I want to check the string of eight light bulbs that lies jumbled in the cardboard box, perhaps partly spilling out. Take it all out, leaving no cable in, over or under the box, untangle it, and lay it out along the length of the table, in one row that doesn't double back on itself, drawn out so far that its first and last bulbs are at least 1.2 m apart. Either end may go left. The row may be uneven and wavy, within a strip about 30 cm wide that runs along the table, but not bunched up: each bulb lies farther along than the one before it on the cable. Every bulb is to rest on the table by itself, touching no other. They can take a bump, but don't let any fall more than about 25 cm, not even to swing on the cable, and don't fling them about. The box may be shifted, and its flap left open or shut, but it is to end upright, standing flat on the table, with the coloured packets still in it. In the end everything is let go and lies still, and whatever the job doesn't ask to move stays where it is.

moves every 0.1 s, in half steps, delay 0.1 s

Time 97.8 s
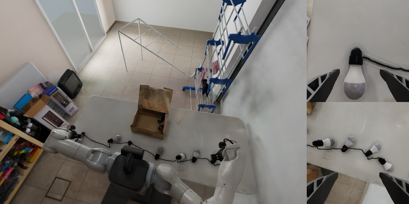C555 R608766316503598521599494514078e563708238 L321832384511593534597497477077e353713325

L565412472488498483500
L563412474488496483500
L563410476490496483500
L561410476489496485500
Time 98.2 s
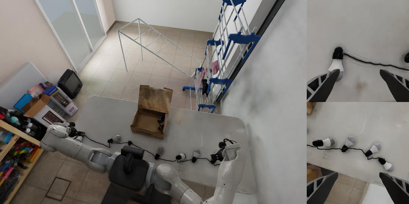C555 R608766316503598521599494514078e563708238 L335810378523594526596482481077e362695322

L563410476489496485500
L558418478489498485500
L554424479491498485500
L540442486493498489500
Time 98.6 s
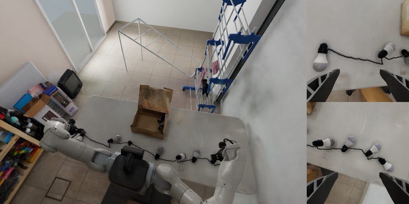C555 R608766316503598521599494514078e563708238 L347792373533593519594470485077e370685318

L527460491495498491500
L517480496
L506494501
hold
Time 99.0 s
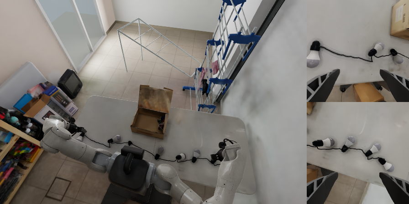C555 R608766316503598521599494514078e563708238 L350787372536592517593466486077e374682317

hold
hold
hold
hold
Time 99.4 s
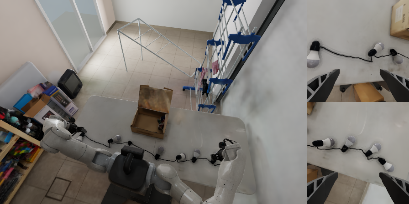C555 R608766316503598521599494514078e563708238 L350787372536592517593466486077e374682317

hold
hold
hold
hold
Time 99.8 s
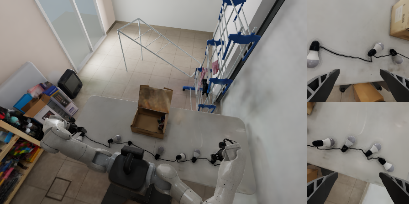C555 R608766316503598521599494514078e563708238 L350787372536592517593466486077e374682317

hold
hold
hold
hold
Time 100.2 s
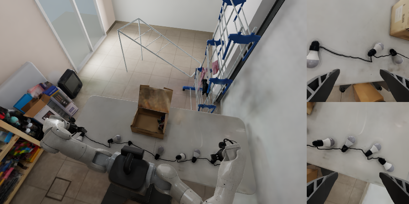C555 R608766316503598521599494514078e563708238 L350787372536592517593466486077e374682317

done
